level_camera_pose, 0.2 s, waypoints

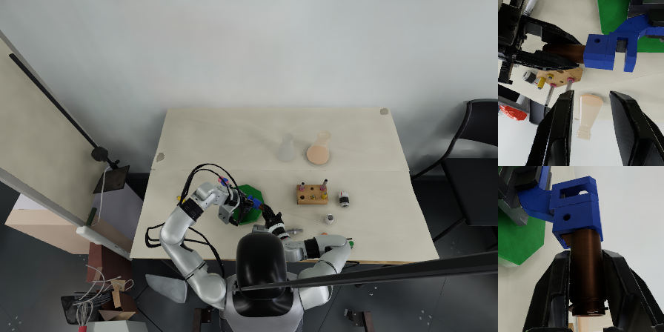R 34 948 404, -41 14 90, 16 -96 22, 22. L -24 875 400, 50 82 28, -69 19 70, 27. Camera 1053, -2 85 53, 100 3 0
R508737351459514590516404522022 L494719350550582528431519570027

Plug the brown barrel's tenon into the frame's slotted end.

R508737351459514590516404522036 L494719350550582528431519570029
